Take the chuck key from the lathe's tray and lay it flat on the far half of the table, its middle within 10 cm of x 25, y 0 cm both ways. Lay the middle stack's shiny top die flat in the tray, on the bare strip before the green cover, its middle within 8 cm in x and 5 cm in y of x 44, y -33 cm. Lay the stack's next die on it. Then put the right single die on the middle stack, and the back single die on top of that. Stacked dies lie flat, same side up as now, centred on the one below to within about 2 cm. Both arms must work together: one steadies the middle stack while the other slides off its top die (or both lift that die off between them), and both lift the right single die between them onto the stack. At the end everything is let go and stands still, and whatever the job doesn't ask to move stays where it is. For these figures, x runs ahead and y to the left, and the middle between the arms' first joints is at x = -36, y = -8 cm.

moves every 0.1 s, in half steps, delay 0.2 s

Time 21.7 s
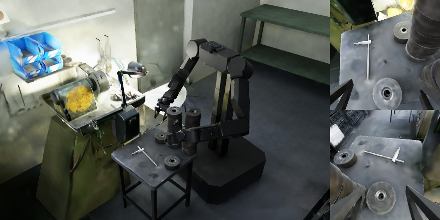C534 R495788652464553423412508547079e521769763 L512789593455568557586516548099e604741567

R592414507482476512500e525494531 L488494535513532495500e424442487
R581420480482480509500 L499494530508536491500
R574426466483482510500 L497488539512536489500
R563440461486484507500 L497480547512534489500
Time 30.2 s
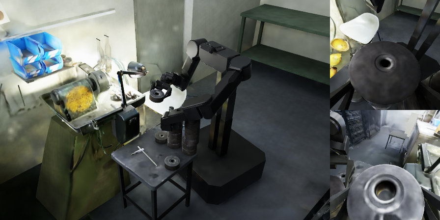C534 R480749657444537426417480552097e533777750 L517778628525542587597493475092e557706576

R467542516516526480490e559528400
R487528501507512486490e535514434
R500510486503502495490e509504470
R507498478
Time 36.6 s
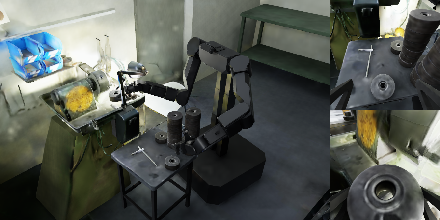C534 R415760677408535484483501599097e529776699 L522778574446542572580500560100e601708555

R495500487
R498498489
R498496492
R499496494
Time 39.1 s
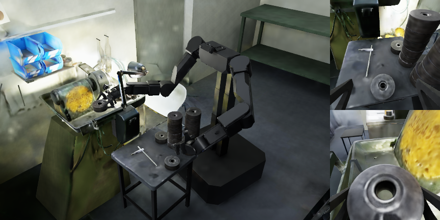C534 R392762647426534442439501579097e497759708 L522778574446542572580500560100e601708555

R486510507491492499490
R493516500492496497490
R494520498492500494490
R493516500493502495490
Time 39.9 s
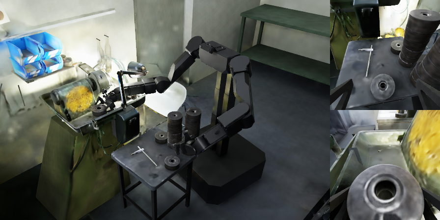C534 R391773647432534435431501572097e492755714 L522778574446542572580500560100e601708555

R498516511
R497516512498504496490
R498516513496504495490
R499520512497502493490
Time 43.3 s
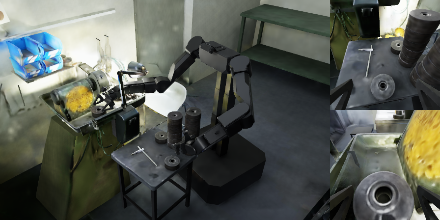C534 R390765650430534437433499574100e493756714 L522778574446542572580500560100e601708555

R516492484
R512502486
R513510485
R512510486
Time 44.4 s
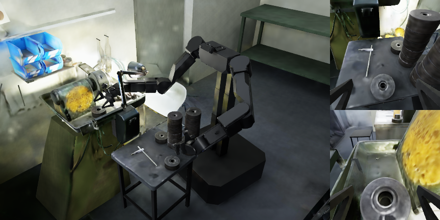C534 R391762649429533437434500575100e494757713 L522778574446542572580500560100e601708555

R501500498
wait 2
R509498511503516495500
R518494524507530493500
R532484524508532498469
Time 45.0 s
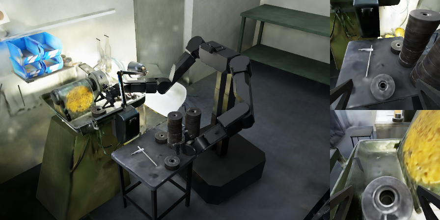C534 R392763651426537444440501580100e498760710 L522778574446542572580500560100e601708555

R534478533511532498469
R530472552508530498464
R527472564507526500483
R538484565507520505493
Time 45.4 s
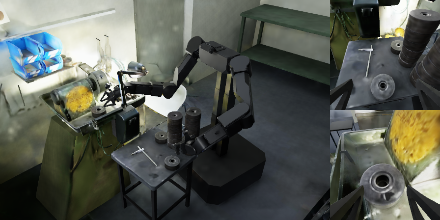C534 R399762658418544463458497591053e507766706 L522778574446542572580500560100e601708555

R549490555504514508500
R567498541504510508500
R572494532505510511500
R578488517507506512500e564536524
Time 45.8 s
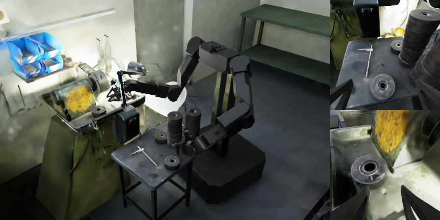C534 R409762668414543473467493594049e517773708 L522778574446542572580500560100e601708555

R583488503508502510500e560532529
R587484489511496512500
R591484487508496513500
R596486483505492511500
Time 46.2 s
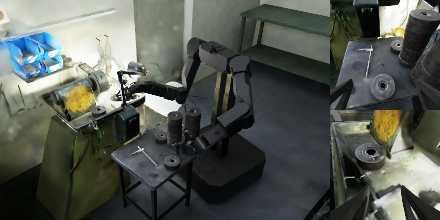C534 R423762670411540476469487594049e529779712 L522778574446542572580500560100e601708555

R598488487505490511500e556522546
R602488492504488508500e552518562
R607490488505480506500
R608490494501480503510
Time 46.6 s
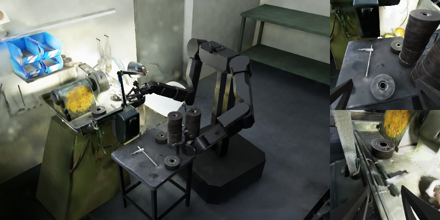C534 R444762666412537471463483591049e543783717 L522778574446542572580500560100e601708555

R613494490498480499510
R616496490497478498516e555504569
R621498483492474497511e550500575
R617500488497472501516
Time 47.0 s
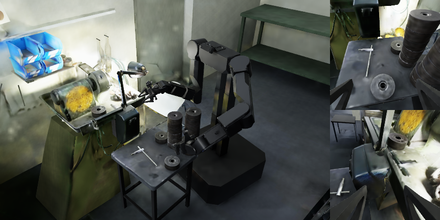C534 R469763663419539456448487584066e557785729 L522778574446542572580500560100e601708555

R614504493498476496511
R617502485496474495527
R616500482495474494522e545486562
R615504484496474492511e538482565
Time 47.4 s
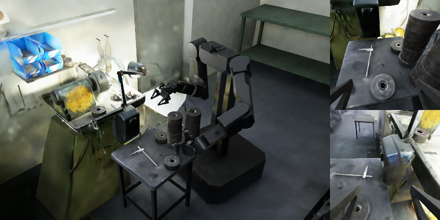C534 R489765661428540443435490576089e568784740 L522778574446542572580500560100e601708555

R617506481496470495500
R603516473496476495500
R594524462497476493500
R569526455499480497500e501496513
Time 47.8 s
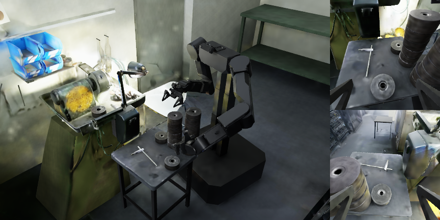C534 R513767656443540429421498562100e577781748 L522778574446542572580500560100e601708555

R555530455501484496500e489502505
R539536457502486497500
R521534466503490499500
R512528475504494501500
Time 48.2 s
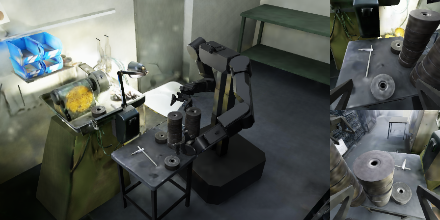C534 R523769648451540422416502554100e580780750 L522778574446542572580500560100e601708555

R510520478504496501500
R503510485e475506498
R499504487e474506499
R498502492
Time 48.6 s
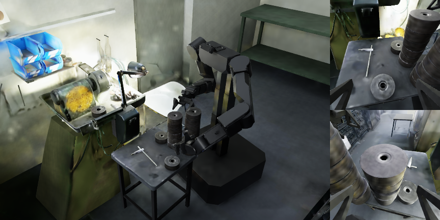C534 R525773645453541422415503553100e580780749 L522778574446542572580500560100e601708555

R497508498
R498508499
R497508498
R498504499
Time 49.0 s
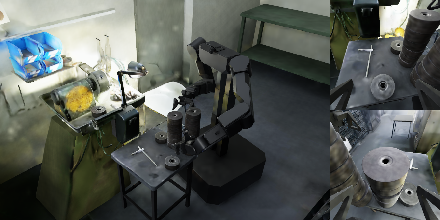C534 R525773644453541422415502552100e578781749 L522778574446542572580500560100e601708555

hold
hold
hold
hold
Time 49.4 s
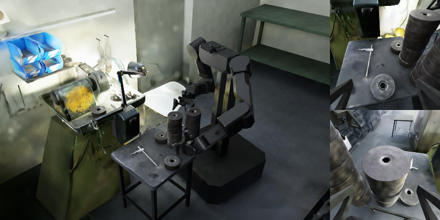C534 R525773644453541422414501552100e576782747 L522778574446542572580500560100e601708555

R484510477
R470518455
R462516442
R469510443e454514447
R476506457e455510462
R483504464
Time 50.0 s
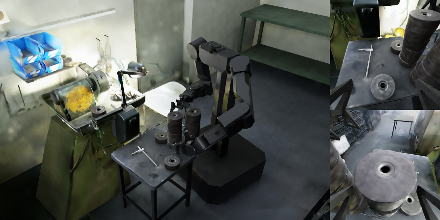C534 R519776635453541422415500552100e570784742 L522778574446542572580500560100e601708555

R490504479
R496504485
R497500493e483502496
R499498494e487500498
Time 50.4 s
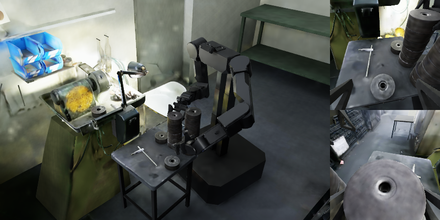C534 R516777631453541422414499551100e564785737 L522778574446542572580500560100e601708555

R502496494
hold
R503502499
hold
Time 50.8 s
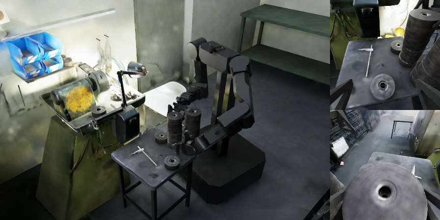C534 R516776630453541422414500552100e562785736 L522778574446542572580500560100e601708555

hold
hold
hold
R502500501500500500476
R502502501500500500476
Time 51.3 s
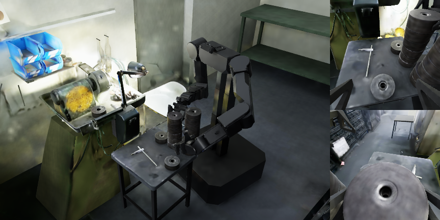C534 R516776630453541422414500552100e562785736 L522778574446542572580500560100e601708555

R502502501500500500479
R500500500500500500479
R500500500500500500479
R497476498493500503490
R493452493487500505490
R490434490483500508490
R486410488476500510490e466502482
R482390488474502514490e457502478
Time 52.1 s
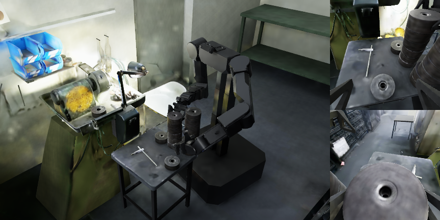C534 R516776630453541421414501551098e561785736 L522778574446542572580500560100e601708555

R479368485470500519490
R471354497469502517490
R462342510470504516490
R435342535475508519490
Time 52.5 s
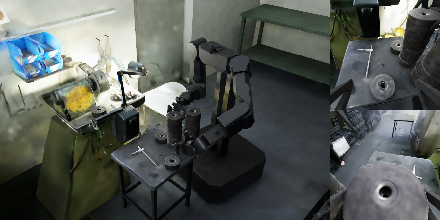C534 R515775630455543422414501551098e555785737 L522778574446542572580500560100e601708555

R410346555480512523490e422492500
R392356567486516524490e414488509
R395366569489516524490
R405370561489512524490
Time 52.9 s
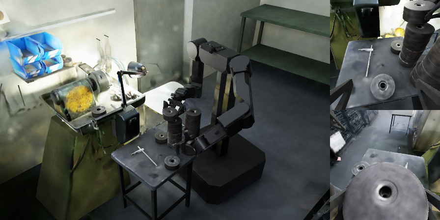C534 R500772642450551430417495556098e546783741 L522778574446542572580500560100e601708555

R413372557490510525490
R416372552490510525490
R420374547488510525490
R436376534485506526490
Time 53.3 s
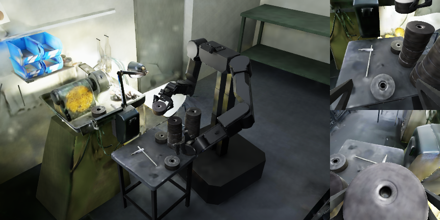C534 R486771653446559440420488559098e536780747 L522778574446542572580500560100e601708555

R447384524484506523490
R461390515483504525490
R467392506481502524490
R477396499480500523490
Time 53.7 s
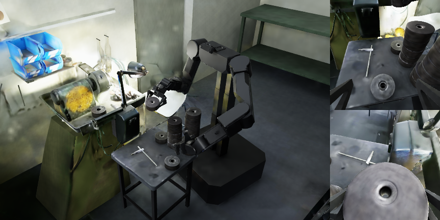C534 R477769661443561445423483561098e530777752 L522778574446542572580500560100e601708555

R479396495480500523490
R483398493480502523490
R484398492478500521490
R485398490478500521490
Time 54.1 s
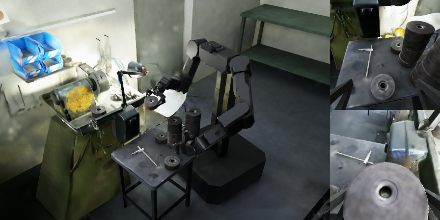C534 R476768662443562446423483561098e528777752 L522778574446542572580500560100e601708555

R484398492477502523490
R490408493481500521490
R498422496484500516490
R501438496488498514490
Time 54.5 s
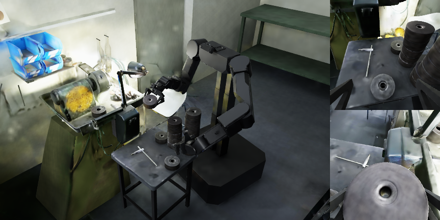C534 R474762661440556443424482562098e527776751 L522778574446542572580500560100e601708555

R498462499492500509490
R500480500494500505490
R500486500
R499490502
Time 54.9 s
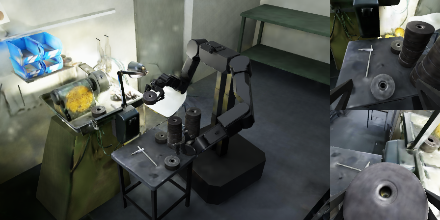C534 R474757660438552441424482563098e526776751 L522778574446542572580500560100e601708555

R500492500
R500496500
hold
hold
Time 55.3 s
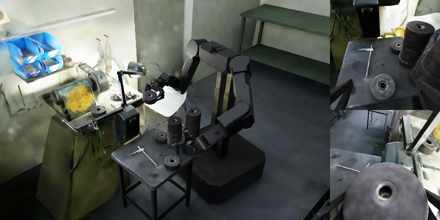C534 R474756661438550440425481563098e526776750 L522778574446542572580500560100e601708555

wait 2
R470498509500514507490
R440498517500526517490
R424504516500530514490
R423516510502530511490
R423514510504532515490
R426506513503532517490
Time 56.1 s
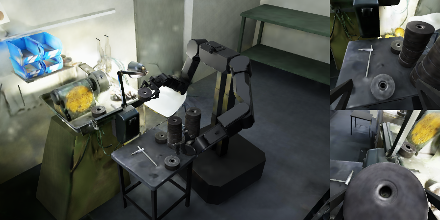C534 R461753665420539454442471577098e526777747 L522778574446542572580500560100e601708555

R429498512500532517490
R432494511500532517490
R428490514502532518490
R423488518506532519490
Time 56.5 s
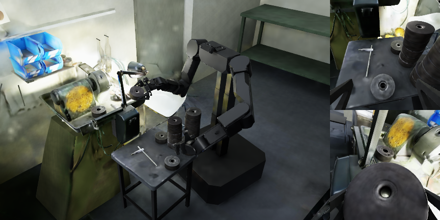C534 R448751670407526476467464587098e525778740 L522778574446542572580500560100e601708555

R420496518510524517490
R420506518513516513490
R433522513506510499490
R444530511496506485490
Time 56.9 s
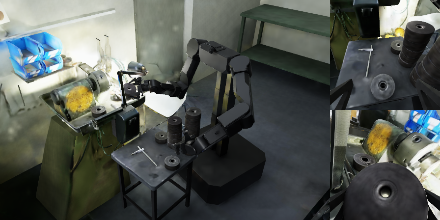C534 R434748673401514492487459590098e522777733 L522778574446542572580500560100e601708555

R452528506483504479490
R456522504475504480490e490496469
R457508502469502486490e492498466
R456502501468500490490
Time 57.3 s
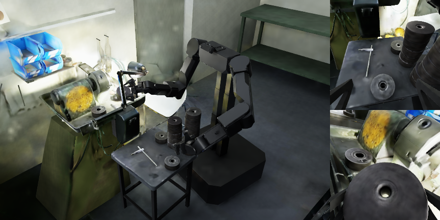C534 R426756676404527493485472595098e519776731 L522778574446542572580500560100e601708555

R457496502475500498490
R458492501478500500490
R471500492483498496490
R481508482486494493490
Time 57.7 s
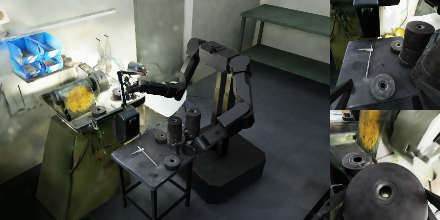C534 R418758678406530488486495599098e519776726 L522778574446542572580500560100e601708555

R489502478492494497490
R492494480
R492484483502496504490
R493480486502496504490
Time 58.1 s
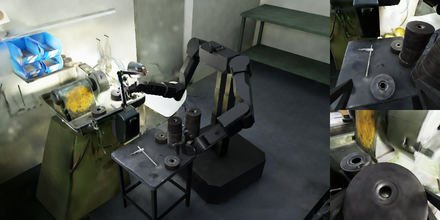C534 R417761678407534486485502599098e519776725 L522778574446542572580500560100e601708555

R493480486502496504490
R493482488
R497490493
hold
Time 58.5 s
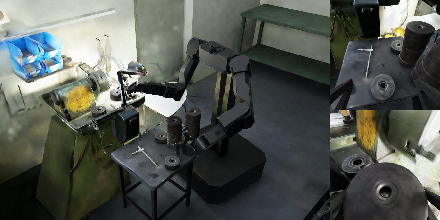C534 R416758676406532485485502599098e518776725 L522778574446542572580500560100e601708555

R499504502
R499504502
hold
hold
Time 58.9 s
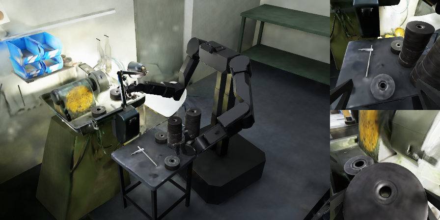C534 R416758676407532485484501599098e517776725 L522778574446542572580500560100e601708555

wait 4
R494506498501498496490
R485512494500496493490
R473512489501494491490
R464504485504494491490
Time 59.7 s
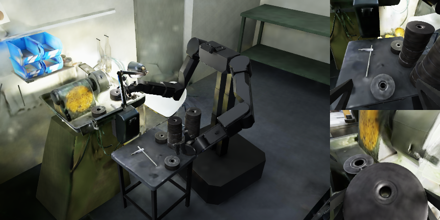C534 R416760675408534483483500598098e516775725 L522778574446542572580500560100e601708555

R459494479505494496490
R457488471506492499490
R455486460504494498490
R453488451501496496490
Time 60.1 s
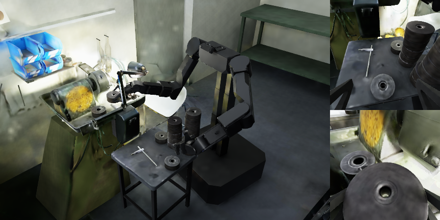C534 R409762672410539481478495597098e510771723 L522778574446542572580500560100e601708555

R452488446499492497490
R458486440500486500490
R463488436494482498490
R462490435489478498490
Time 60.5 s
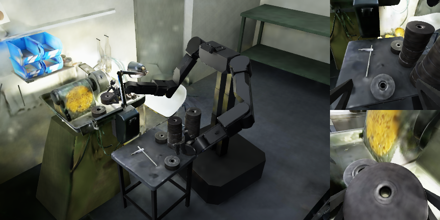C534 R400760663411540477472492596098e502765719 L522778574446542572580500560100e601708555

R454486447486484495490
R449482458485490494490
R454480468486492495490
R464482475491492496490
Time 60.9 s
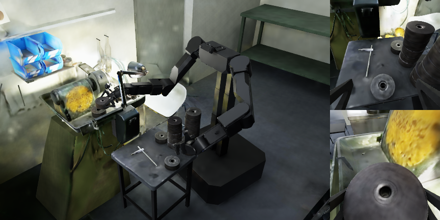C534 R393762650417541462458499591098e495758714 L522778574446542572580500560100e601708555

R475488483494496498490
R482494488494498498490
R488494489495500497490
R493490488496500495490
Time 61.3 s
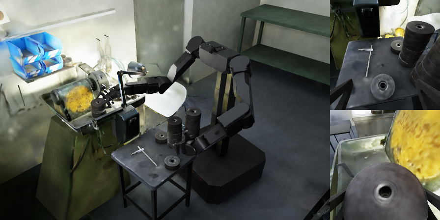C534 R389764649419542460455500589098e491754713 L522778574446542572580500560100e601708555

R496488488494500498490
R498492489
R502502489496500499490
R506508492
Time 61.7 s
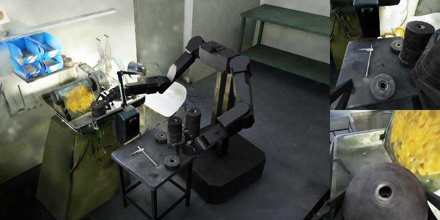C534 R389766649419543460455500590098e491753713 L522778574446542572580500560100e601708555

R507514493
R507514493
R509520494499498494490
R511526495499500494490
